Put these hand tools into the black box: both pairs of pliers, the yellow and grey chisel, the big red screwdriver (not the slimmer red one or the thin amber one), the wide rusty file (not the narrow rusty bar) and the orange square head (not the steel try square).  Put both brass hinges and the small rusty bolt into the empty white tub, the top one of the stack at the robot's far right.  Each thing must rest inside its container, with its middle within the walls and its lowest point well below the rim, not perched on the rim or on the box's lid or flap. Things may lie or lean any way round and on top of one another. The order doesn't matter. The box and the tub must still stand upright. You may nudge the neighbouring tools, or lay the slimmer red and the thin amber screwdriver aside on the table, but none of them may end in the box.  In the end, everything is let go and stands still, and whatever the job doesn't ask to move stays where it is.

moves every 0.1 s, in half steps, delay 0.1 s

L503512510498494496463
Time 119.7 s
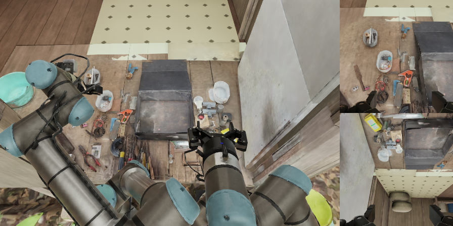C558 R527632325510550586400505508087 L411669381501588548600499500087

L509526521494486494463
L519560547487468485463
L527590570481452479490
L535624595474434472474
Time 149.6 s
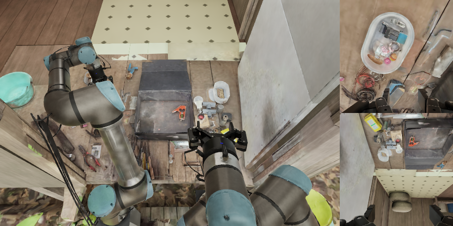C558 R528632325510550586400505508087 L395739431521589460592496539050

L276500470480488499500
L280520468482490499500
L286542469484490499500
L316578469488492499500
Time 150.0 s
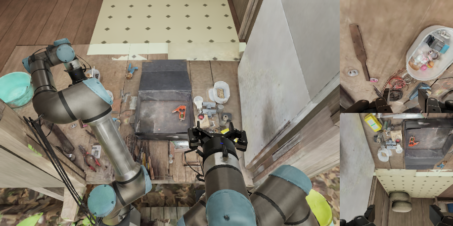C558 R528632325510550586400505508087 L372740428523586455590498543050

L344608471492494499500
L383608476494496500500
L415600482
L447570488
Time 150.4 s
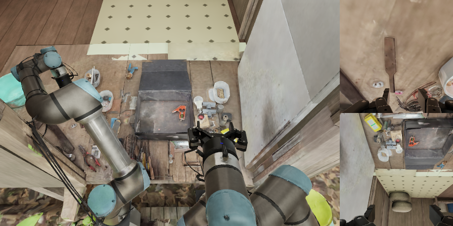C558 R528632325510550586400505508087 L353750424525584452589500546050

L469544492
L484524495
L492512497
L496506498
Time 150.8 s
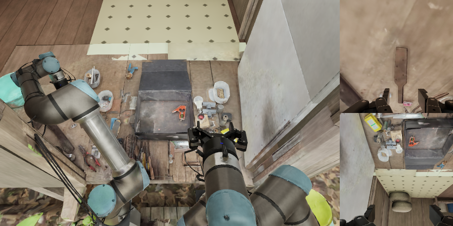C558 R528632325510550586400505508087 L348757423525584452589500546050

hold
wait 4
L502508496
L505520492500502500500
L507540482
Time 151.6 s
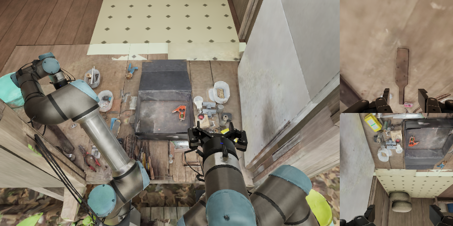C558 R528632325510550586400505508087 L347758423525584451589500546050

L510556475500504500500
L512558471
L512556469
L512546473
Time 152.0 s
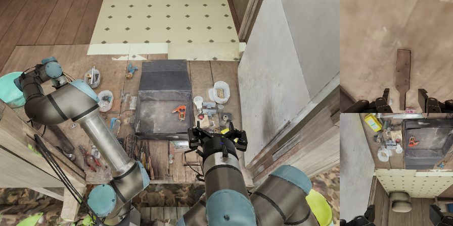C558 R528632325510550586400505508087 L348764420525583451589500545050

L510536479
L509528483
L507522486
L505514490
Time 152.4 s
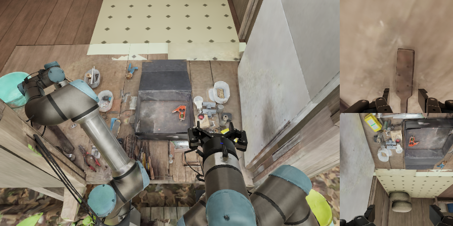C558 R528632325510550586400505508087 L350770417525583451589500545050

L502506494
hold
hold
hold
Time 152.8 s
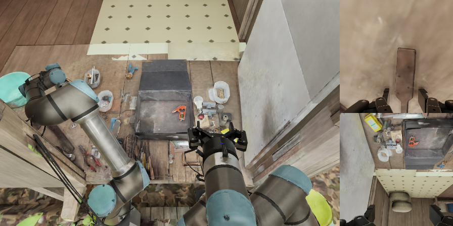C558 R528632325510550586400505508087 L350771416525583451589500545050

hold
L500498502502500500460
L500498502502500500460
L500498502502500500460
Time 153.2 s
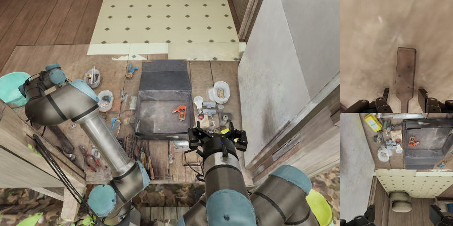C558 R528632325510550586400505508087 L350771416525584451589500545050

hold
L500500500500500500462
L500500500500500500470
L500500500500500500471
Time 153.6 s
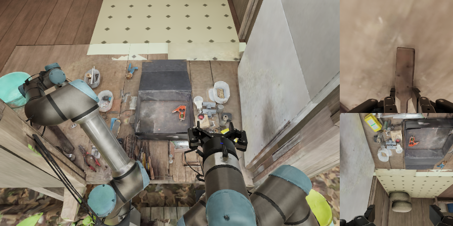C558 R528632325510550586400505508087 L350771416524584451589500545030

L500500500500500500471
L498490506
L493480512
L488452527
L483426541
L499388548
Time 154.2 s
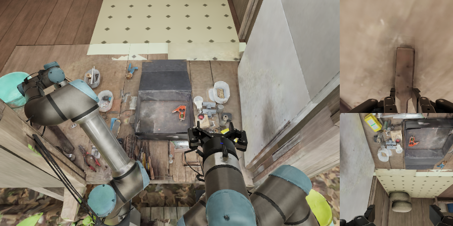C558 R528632325510550586400505508087 L349768418524584452589500545030

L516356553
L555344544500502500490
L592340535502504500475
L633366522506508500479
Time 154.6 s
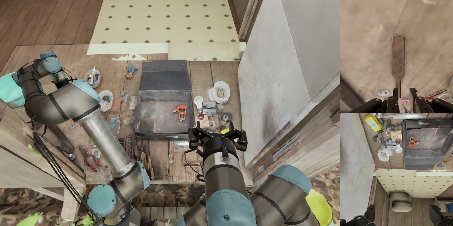C558 R528632325510550586400505508087 L351753423524584451590500544019

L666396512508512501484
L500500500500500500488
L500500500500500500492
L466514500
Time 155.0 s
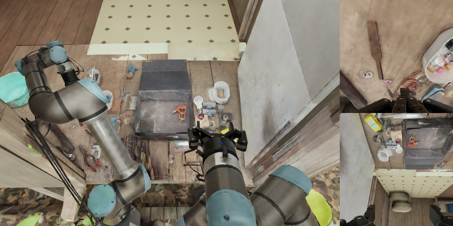C558 R528632325510550586400505508087 L363742425523585452591499542000

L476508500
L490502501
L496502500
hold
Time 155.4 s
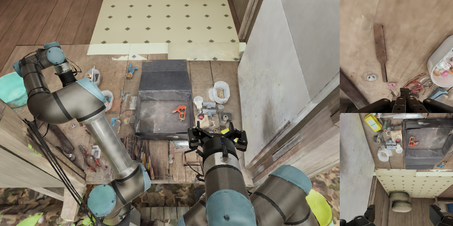C558 R528632325510550586400505508087 L361742426523585453590499543000

hold
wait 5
L490508501502500500540
L482518501504502502540
L460542501508502505540
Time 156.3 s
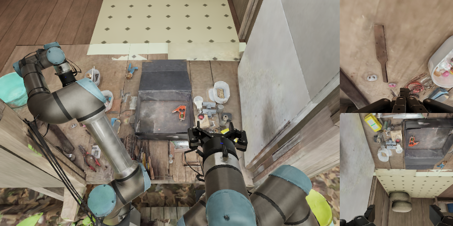C558 R528632325510550586400505508087 L360743426523585453590499543000

L442564500510504507540
L428588495512504507538
L420604492514506507524
L435610483512506507510
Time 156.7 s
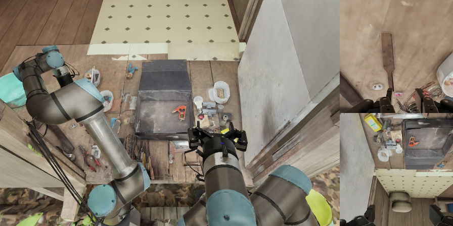C558 R528632325510550586400505508087 L353751426520587456591500541040

L450612476510504505510
L472600474506502504500
L488588471
L498568476
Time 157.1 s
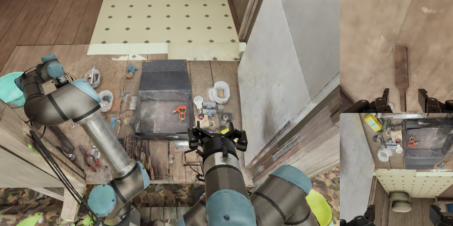C558 R528632325510550586400505508087 L347763423518589459592500540050

L504552478
L505540482
L505532484
L505522490
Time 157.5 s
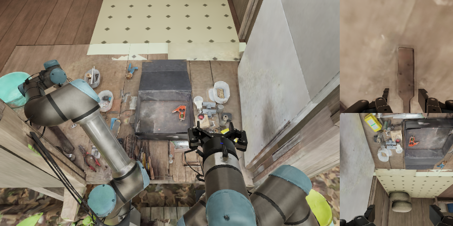C558 R528632325510550586400505508087 L347769421517590459592501540050

L503514492
L502508496
L502506496
L502504498
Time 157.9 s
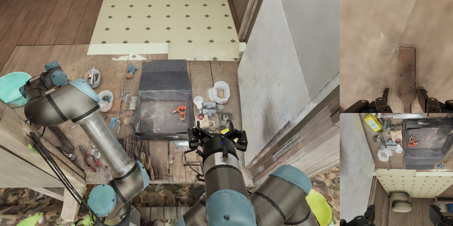C558 R528632325510550586400505508087 L347771420517590459592501540050

hold
hold
hold
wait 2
L500498500502500500460
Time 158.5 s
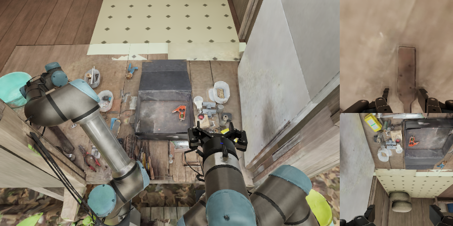C558 R528632325510550586400505508087 L348771420517590459592501540050

L500498500502500500460
L500498500500500500460
hold
L500500500500500500461
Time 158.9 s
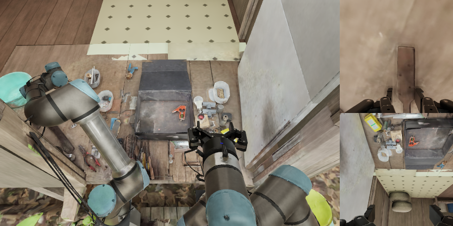C558 R528632325510550586400505508087 L348771420517590460592500540030

L502494500500500500470
L502494500500500500470
L502494500500500500470
L502494500
L500496502
L500496502
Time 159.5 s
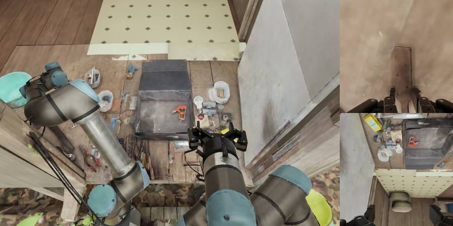C558 R528632325510550586400505508087 L348771420517590460592500540030

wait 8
L498490504
L495478510
L492446522
L490420533
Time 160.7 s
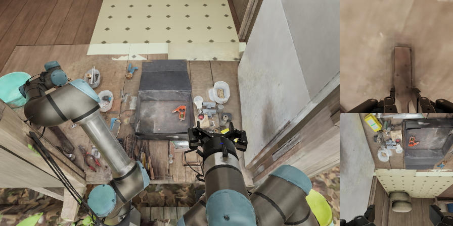C558 R528632325510550586400505508087 L348769421517590460592500540030

L507380541
L525348544
L570342537500502500490
L606344530500504500490
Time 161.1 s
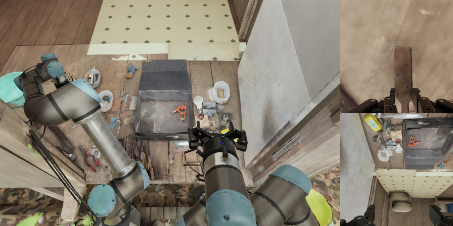C558 R528632325510550586400505508087 L349754426517590460592500540030

L647376517502508500490
L676408507504512500490
L697442498506514500490
L709468491506516500490
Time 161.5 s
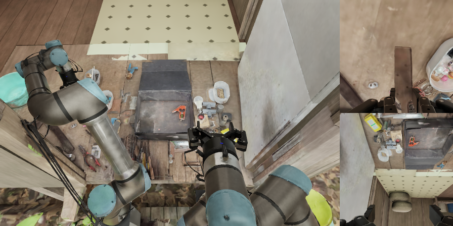C558 R528632325510550586400505508087 L363741428516590460593500537030

L715484487508518501490
L718494486508518501490
L720498484506518500490
L720502484506518500490
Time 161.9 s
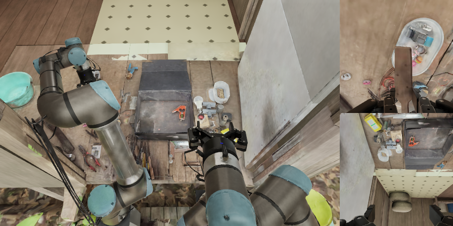C558 R528632325510550586400505508087 L389738427513592462595499530030

L720502484506518500490
L720502484506518500490
L720502484506518500490
L720502484506518500490
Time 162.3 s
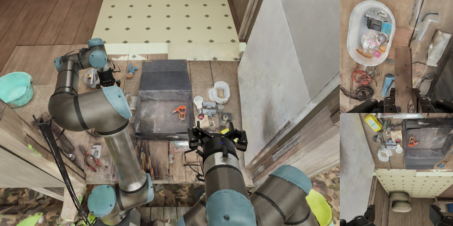C558 R528632325510550586400505508087 L415738426510593463597499523030

L720502484506518500490
L720502484506518502490
L720502484506518502490
L722502484506518502490
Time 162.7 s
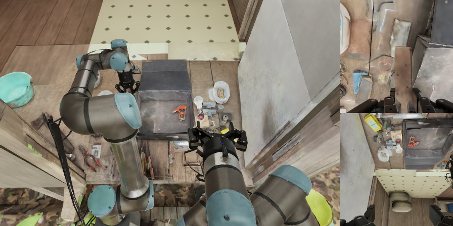C558 R528632325510550586400505508087 L441738425507594465599499516030

L722502484506518502490
L722502484506518502490
L712520479504518502490
L706538475504518502490
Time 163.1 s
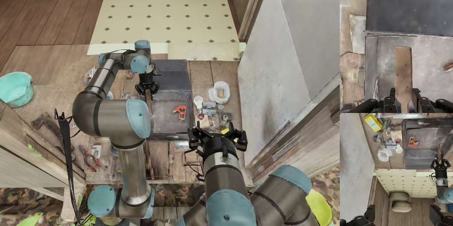C558 R528632325510550586400505508087 L471738423503595468600500507030

L659578465504514500490
L613610456502510500490
L567624455502506500490
L535630452
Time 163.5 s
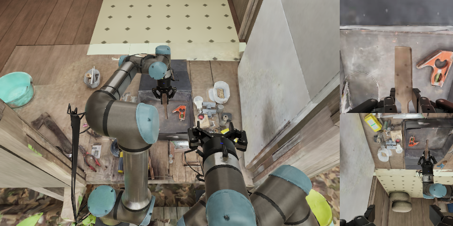C558 R528632325510550586400505508087 L488745420501595469600500502030

L517614459
L507598464
L502576472
L502558478
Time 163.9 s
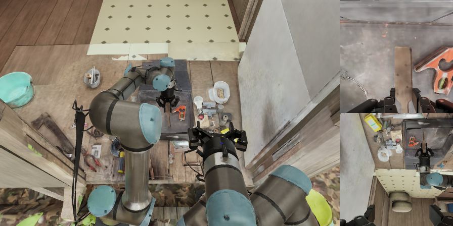C558 R528632325510550586400505508087 L491758415500595469600500501030

L501540486
L501526490
L500516494
L500510494
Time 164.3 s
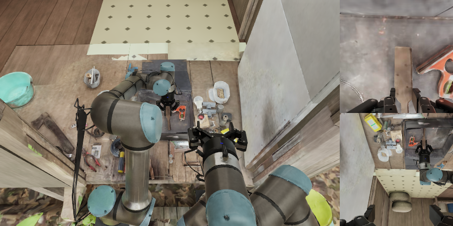C558 R528632325510550586400505508087 L491763413500595470600500501030

L500508496
L500506496
L498504496
L498504498
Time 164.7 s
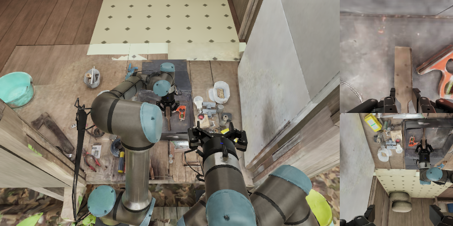C558 R528632325510550586400505508087 L491764413500595469600500501030

hold
hold
hold
hold
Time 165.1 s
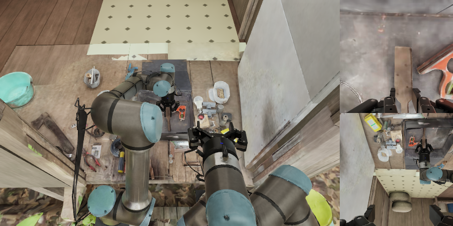C558 R528632325510550586400505508087 L491765413500595469600500501030

hold
L500498502500500500514
L500498500500500500509
L502482506500500500509
L501466510500500500509
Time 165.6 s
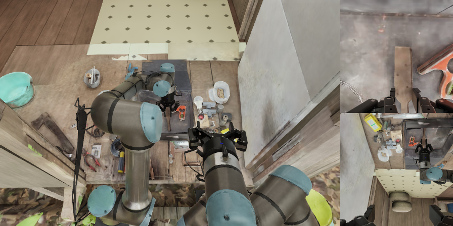C558 R528632325510550586400505508087 L491765413500595469600500501030

L500426524500500500509
L499390536
L472360524504494504500
L445344510506488506500
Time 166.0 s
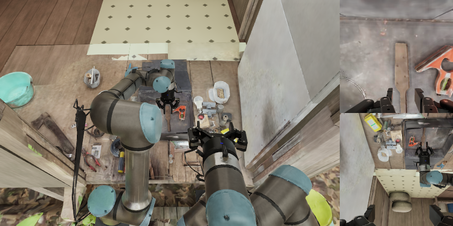C558 R528632325510550586400505508087 L491756415500595469600500501039

L404370469509478513500
L370400435513470515500
L348438405515464519500
L334466384517460519500
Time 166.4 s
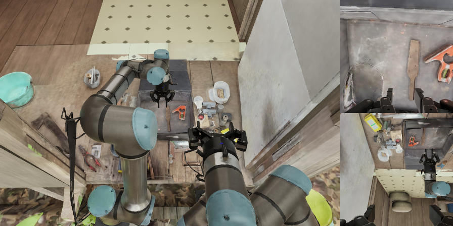C558 R528632325510550586400505508087 L482742413498596472600504509039

L328484375519458519500
L325494369519456519500
L325498367519456519500
L323500365521456518500
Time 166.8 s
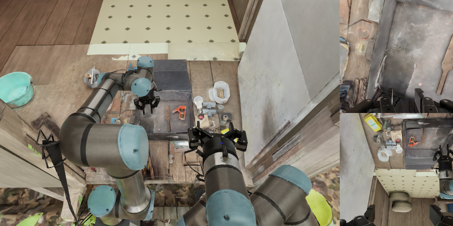C558 R528632325510550586400505508087 L458739397495598479595511528039

L325502365521456518500
L325502363521456518500
L325502363521456516500
L325502363521456516500
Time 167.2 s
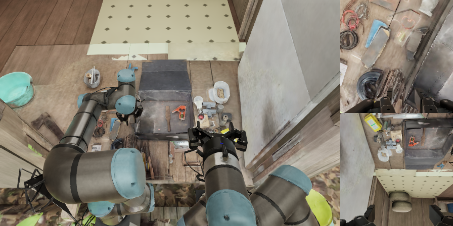C558 R528632325510550586400505508087 L440739383491599485589514544039

L325502365521456514500
L325502365523456514500
L325510365523456514500
L327518367523458514500
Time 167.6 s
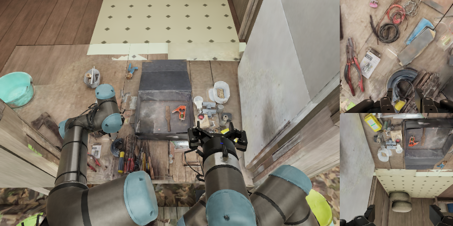C558 R528632325510550586400505508087 L418738367488599492578514561039

L348552387519464511500
L368582406515470509500
L406590437510480505500
L439590460506488502500
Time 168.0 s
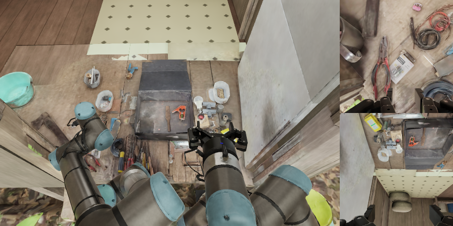C558 R528632325510550586400505508087 L399743353484599498567512573039

L466566477504494502500
L483544489
L492524493
L496512498
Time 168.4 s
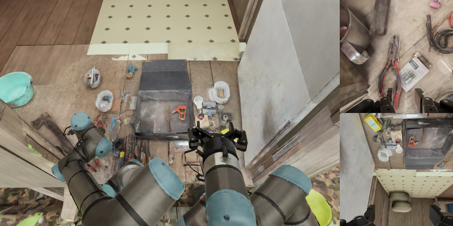C558 R528632325510550586400505508087 L393752350483599500564511576039

L500506498
hold
hold
hold
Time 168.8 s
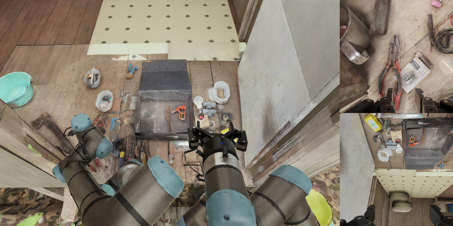C558 R528632325510550586400505508087 L393753350483598500564511576039

hold
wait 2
L494510502502494498479
L488522503504488498479
L478546504508476497479
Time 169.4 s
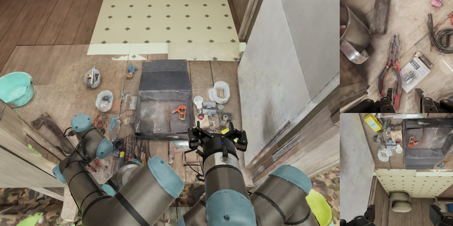C558 R528632325510550586400505508087 L393754350483599500563511577039

L470566504510468497490
L472574504508472497490
L476574502506478496500
L482562501504486498500
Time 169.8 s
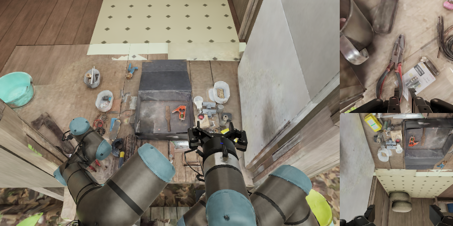C558 R528632325510550586400505508087 L390760350484599502555508583018

L488552501502494498500
L492540499
L494534500
L496522500
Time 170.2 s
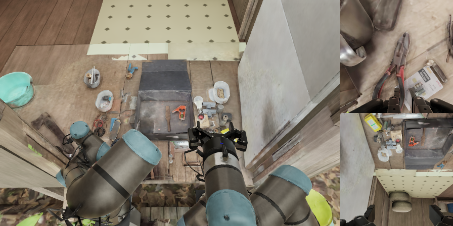C558 R528632325510550586400505508087 L388767350485599502552506585018

L498514500
L498508500
L500504500
hold
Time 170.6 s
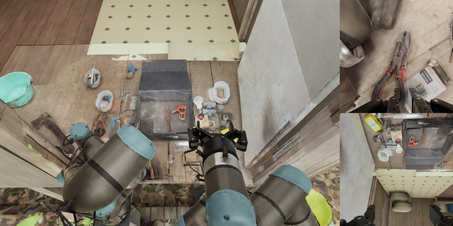C558 R528632325510550586400505508087 L388769350485599502552506585018

hold
hold
hold
L500500500500500500482
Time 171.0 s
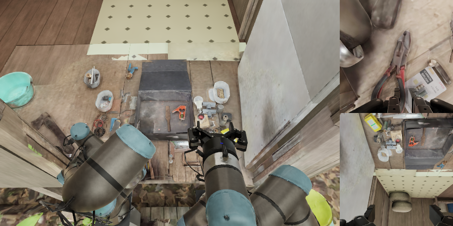C558 R528632325510550586400505508087 L388769350485599502552506585018

L500500500500500500482
L500500500500500500482
hold
L500500500500500500491
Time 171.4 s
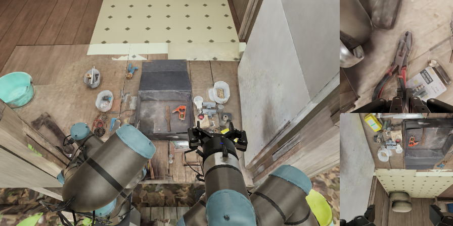C558 R528632325510550586400505508087 L388769350485599502552506585010

L500500500500500500491
L500500500500500500491
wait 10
L502490500
L504480500
L510454503
L512430505
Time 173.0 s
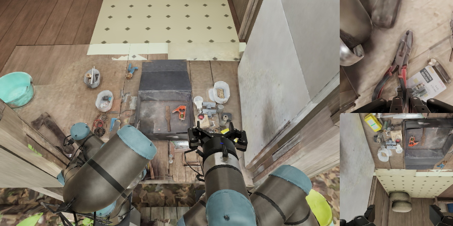C558 R528632325510550586400505508087 L388768350485599502552506585009

L512424505
L512424505
L508444503
L504462502
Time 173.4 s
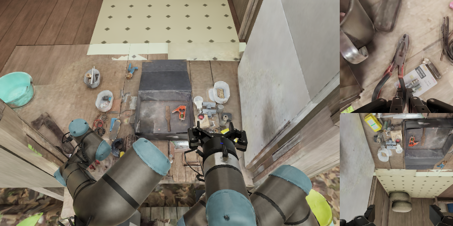C558 R528632325510550586400505508087 L390761350485599502552506585009

L502478502
L500488502
L498492502
L498494502
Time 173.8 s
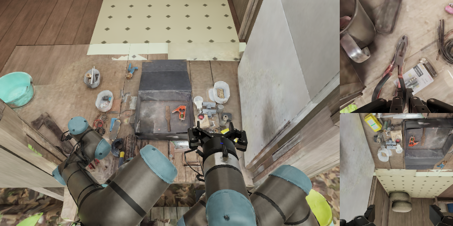C558 R528632325510550586400505508087 L390757351485599502552506585009

hold
hold
hold
hold
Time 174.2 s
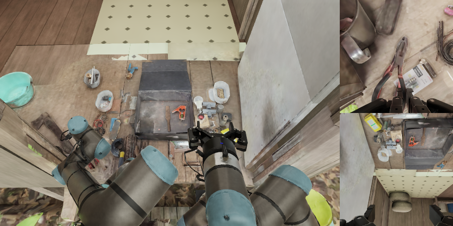C558 R528632325510550586400505508087 L390756351485599502552506585009

hold
L504488500
L508474503
L522436508
L531402512
L560380532500508500491
L587368550500514498491
